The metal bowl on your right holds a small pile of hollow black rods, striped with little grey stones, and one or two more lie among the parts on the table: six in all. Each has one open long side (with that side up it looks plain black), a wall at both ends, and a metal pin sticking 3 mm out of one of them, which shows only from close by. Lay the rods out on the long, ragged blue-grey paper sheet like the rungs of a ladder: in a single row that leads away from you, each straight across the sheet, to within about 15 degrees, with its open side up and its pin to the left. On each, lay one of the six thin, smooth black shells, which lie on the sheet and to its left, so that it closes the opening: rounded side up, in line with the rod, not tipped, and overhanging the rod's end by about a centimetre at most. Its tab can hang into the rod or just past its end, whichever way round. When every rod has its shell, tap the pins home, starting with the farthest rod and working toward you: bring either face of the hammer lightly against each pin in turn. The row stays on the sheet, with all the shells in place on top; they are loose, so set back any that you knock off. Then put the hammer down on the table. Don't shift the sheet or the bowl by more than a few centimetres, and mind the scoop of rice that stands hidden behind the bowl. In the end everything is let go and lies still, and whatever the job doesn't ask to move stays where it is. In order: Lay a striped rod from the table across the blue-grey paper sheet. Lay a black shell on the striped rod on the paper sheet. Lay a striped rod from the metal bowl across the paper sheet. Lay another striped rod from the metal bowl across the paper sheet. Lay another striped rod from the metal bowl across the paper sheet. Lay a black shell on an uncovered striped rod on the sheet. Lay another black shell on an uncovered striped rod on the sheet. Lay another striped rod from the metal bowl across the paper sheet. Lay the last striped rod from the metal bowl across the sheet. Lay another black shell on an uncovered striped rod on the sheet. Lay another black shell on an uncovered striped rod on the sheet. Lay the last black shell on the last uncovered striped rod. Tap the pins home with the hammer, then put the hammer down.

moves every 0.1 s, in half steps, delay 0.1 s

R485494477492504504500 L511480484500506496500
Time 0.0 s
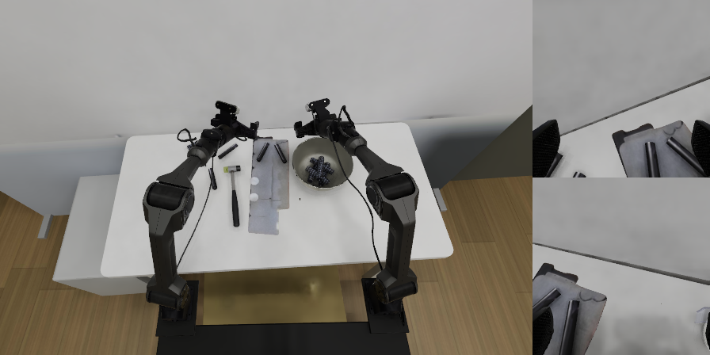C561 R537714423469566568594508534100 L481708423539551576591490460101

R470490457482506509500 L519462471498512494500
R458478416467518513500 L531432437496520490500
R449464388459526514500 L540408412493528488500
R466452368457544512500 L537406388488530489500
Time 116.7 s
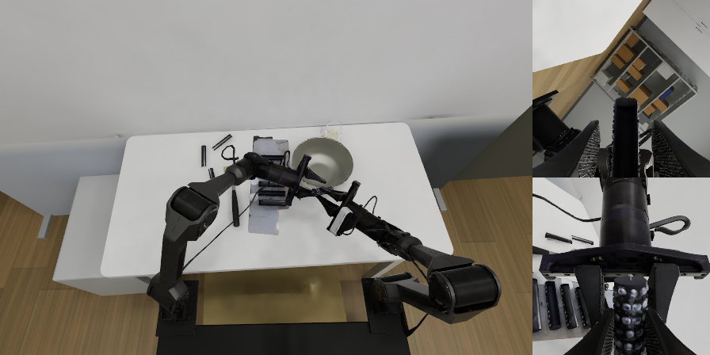C561 R537698346424512564536426557020 L545706353594530482534429562040

R504496504 L522500493
R504496504 L512498497
R504496504 L506498498
R504496504 L504498498500500500474
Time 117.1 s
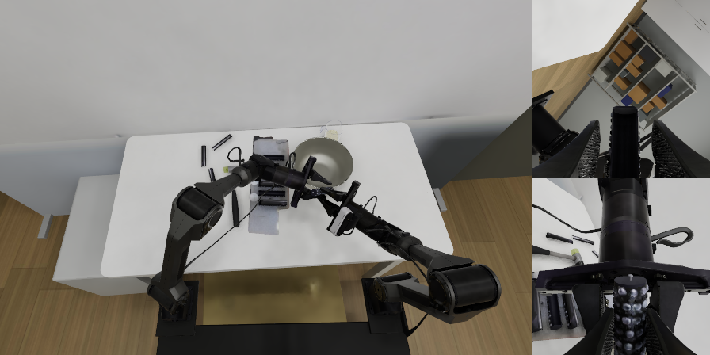C561 R537698346424512564536426557020 L547706352594529482533429562040

R504496504 L502500498500500500474
R504496504 L502500496500500500487
R502498502 L502498498500500500494
R502498502 L502498498500500500494
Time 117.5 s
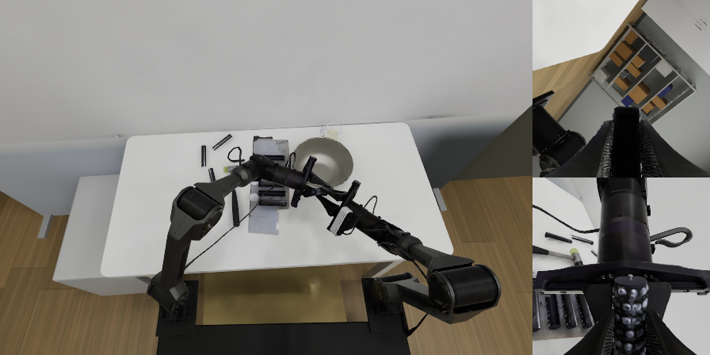C561 R537697346424512564537426557020 L547706352594529482533429562020

R502498502 L502498498500500500494
R502498502 L502498498500500500504
R502498502
R502498502500502502516
R502498502500502502516
R502498502500502500510
hold
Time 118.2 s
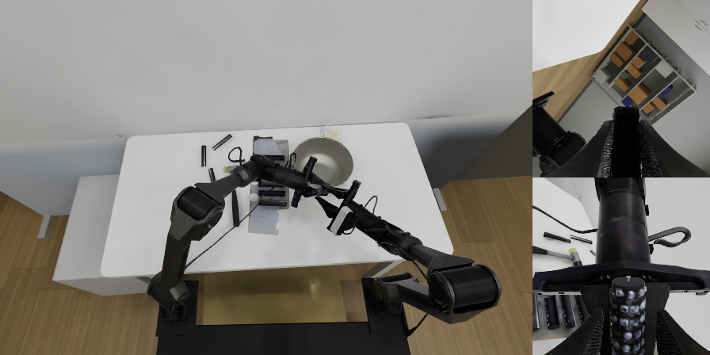C561 R537697346425512565537426557035 L548706352594529483534429562020

hold
hold
hold
hold
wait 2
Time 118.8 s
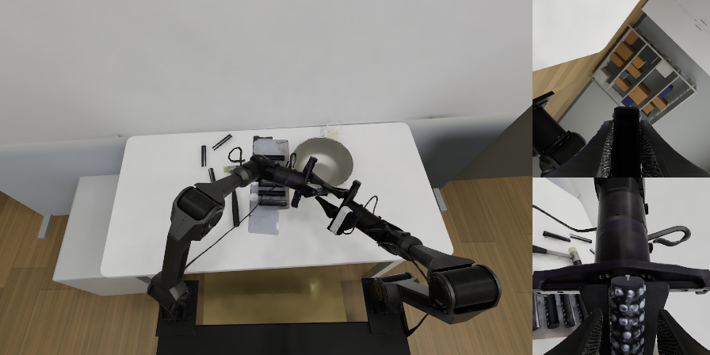C561 R537697347425512565537426557035 L548706352594529483534429562020

R510496492 L486500509502500500500
R521494485 L471500521504500500500
R544494510504516490500 L460504536530508499500
R560500535507528480500 L452508552554516498500
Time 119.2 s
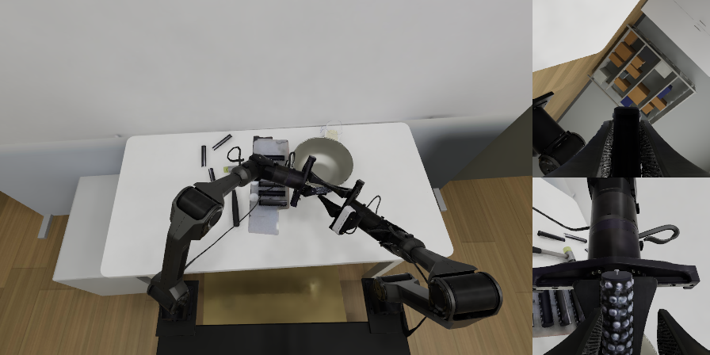C561 R540695347427511567538425554035 L545706354594529484533427560020

R581506570505544470540 L451514560578524500500
R596506599506554462540 L453522562588528502500
R607508605496560458540 L451526562592530506500
R614516599486564457530 L449526564594532506500
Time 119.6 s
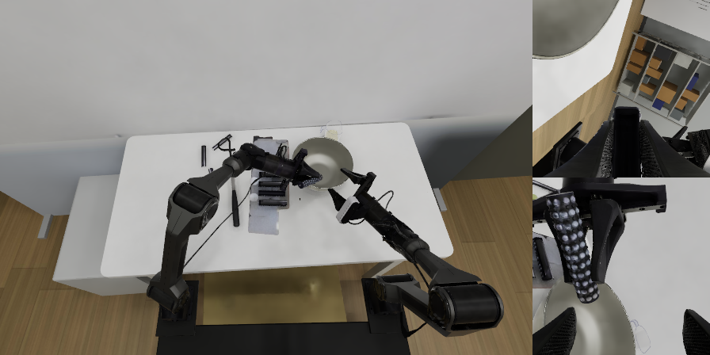C561 R552695358446518582537417542076 L539707364593535486537410523020

R593538572466552462517 L445526564594534508500
R572554547451542468505 L443528563594536510500
R522562511439520481500 L439540565592538512500
R481564485432502489500 L437550565591538514500
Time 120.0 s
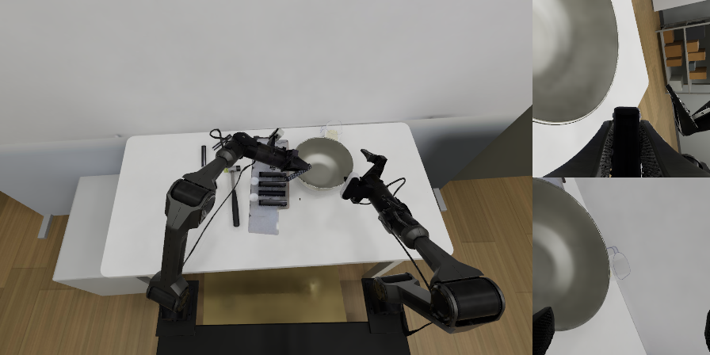C561 R567700370479544587533419549099 L530710377589545490539416462020

R434550461434480503500 L431564565589540516500
R442532465454478506500 L450550542559528513500
R414520454457466512500 L450554542559530515500
R391500443461456522500 L442562547567534515500
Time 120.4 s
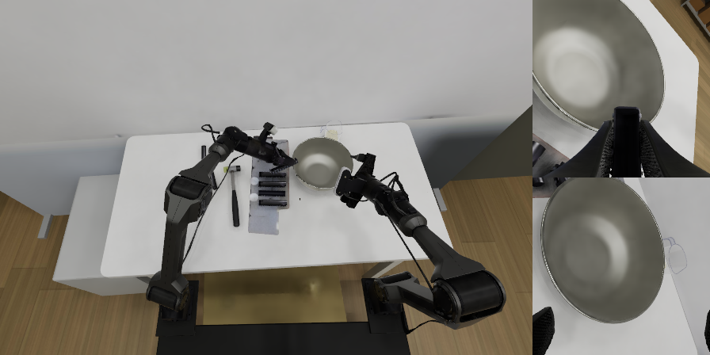C561 R558704364470566569529438573099 L521718385584554495533441426020

R373484432463446526500 L431574557581544520500
R389476437473450525500 L419582560583548522500
R408474448481458521500 L413584564585548524500
R449488470489476512500 L429580553573544521500
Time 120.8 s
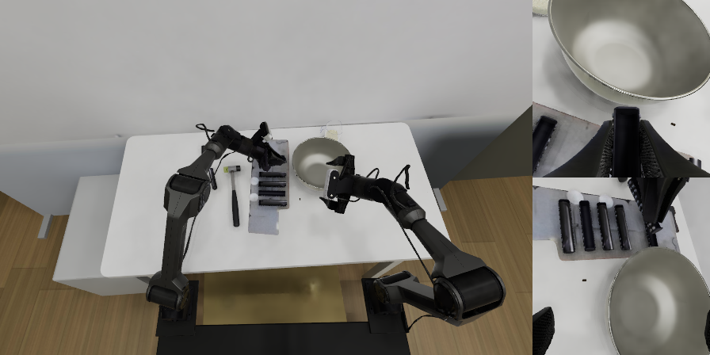C561 R541700355447570548517453587099 L512728393579561498516476404020

R477500485494488504500 L450576544559538519500
R492506496496494500500 L483562527535524514500
R498508498 L509548512518512507500
R498508500 L514530505508504504500
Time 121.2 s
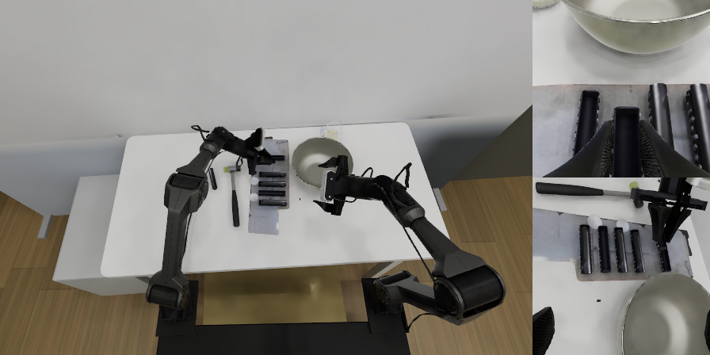C561 R537698353441569543513456589099 L505739399574567502496507400020

R498508500 L512518501
R498508500 L504510502
R498508500 L500508504
R500510500 L498506504
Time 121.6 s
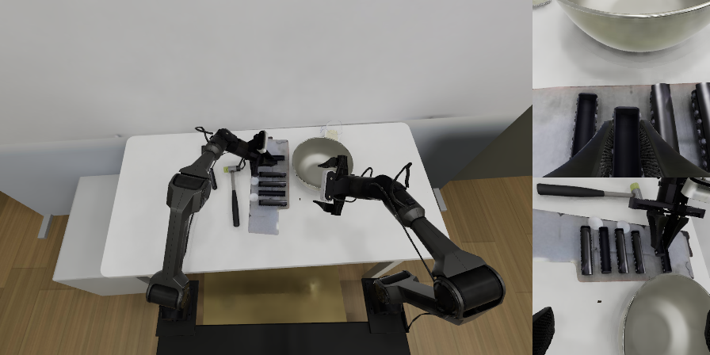C561 R537699353441569542513457589099 L506740399574568502496508400020

R500508500 L498508502
R500506500 L498508502
R500506500 L498508502
R500506500 L498508502
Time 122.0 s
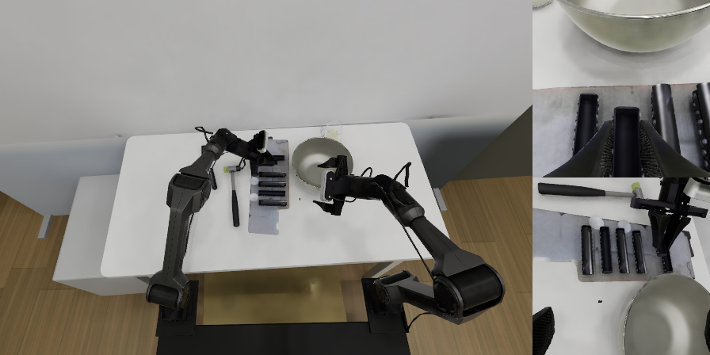C561 R536699352441569542512457589099 L506740399574568503496509400020

R500506500 L498508502
R500506500 L498508502
R500506500 L498508502
R500504500 L498508502
L498508500
L498504500
hold
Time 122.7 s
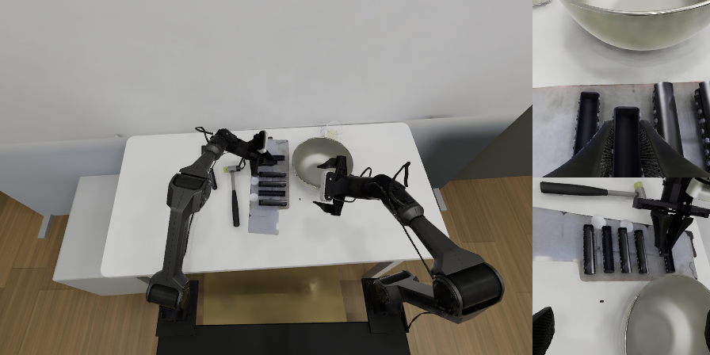C561 R536699352441569541512457590099 L506741400573568503496509400020

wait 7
L516518499
L534532500
L542538502
L546532502
L536518504
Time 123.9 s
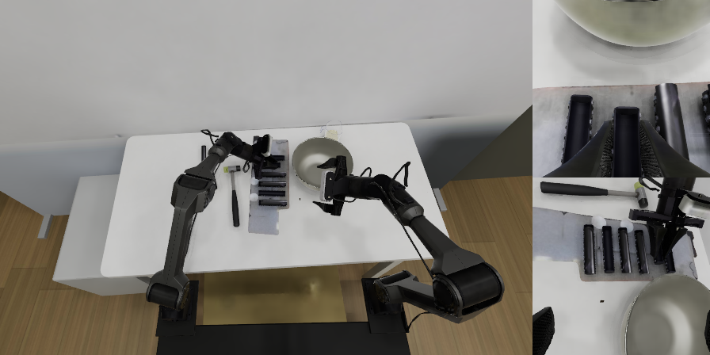C561 R536699352441569541512457590099 L511748399572569502494509401020

L528510505
L518500505
L512496505
L508496502500498496514
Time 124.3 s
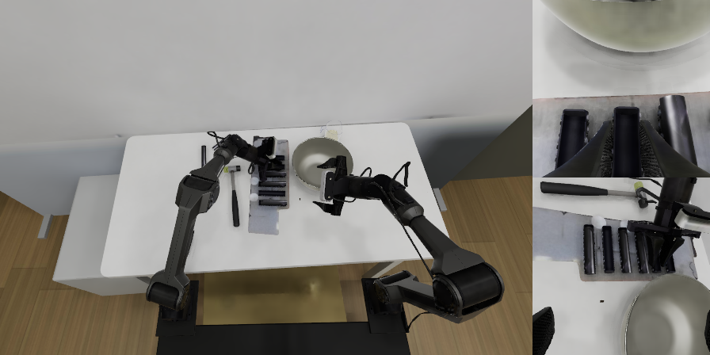C561 R536699352441569541512457590099 L514749399572569502494510401021

L506496502498498496510
L506496502500498498505
L504496502
L504496502
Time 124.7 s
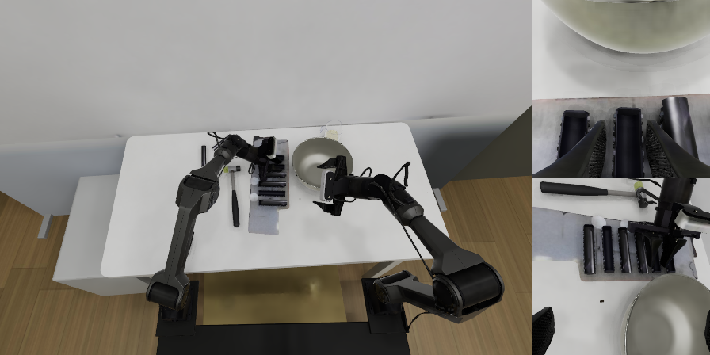C561 R536699352441569541512457590099 L514749400573569503495510401031

L506496500
L506496500
L504496500
L498480500
L494462502
L486426503498498498500
L480394503498496498500
L445406523496484504514
L412428546494472508514
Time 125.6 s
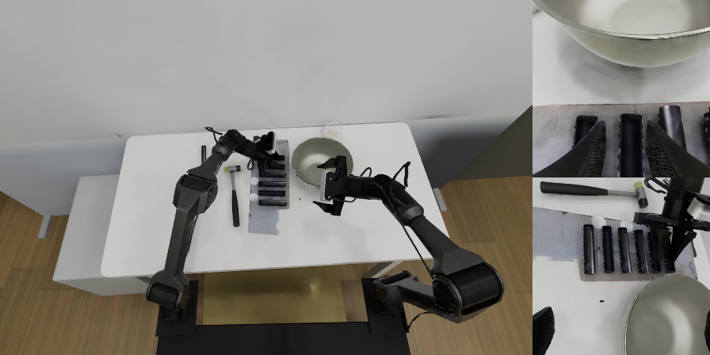C561 R536699352441569541512457590099 L512738401572569504497509400037

L379462562490460510508
L361482566487454511500
L355486561487450511500
L353484559489450512500
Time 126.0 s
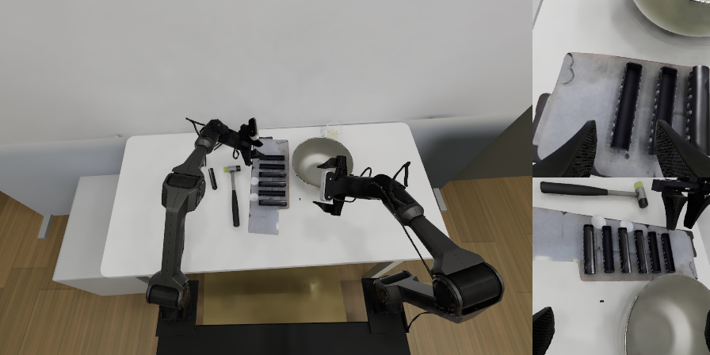C561 R536699352441569541512457590099 L494736409566574514517504401045

L351480555492450510500
L347480551494448510500
L346478545496448508500
L344476539496448508500
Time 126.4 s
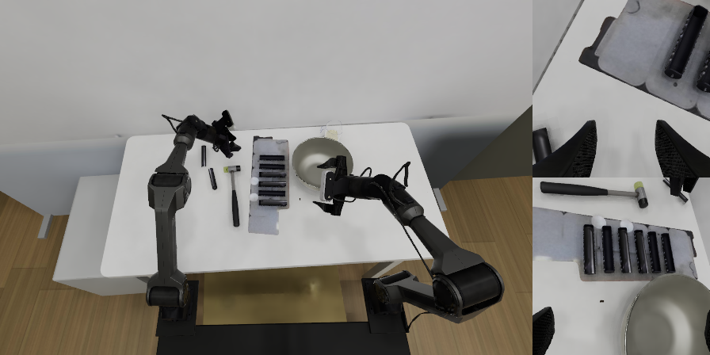C561 R536699352441569541512457590099 L469735417556579525543499409045

L370488532496454506500
L397502527496462506500
L449510526500476504500
L491518524502490502500
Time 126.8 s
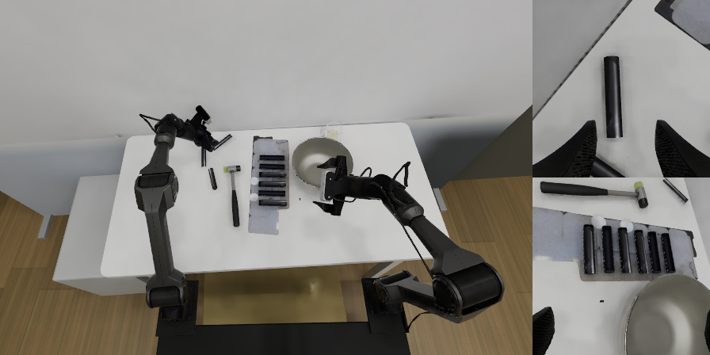C561 R536699352441569541512457590099 L448735422545582535563499422045

L509514516
L510508510
L506498506
L502494506
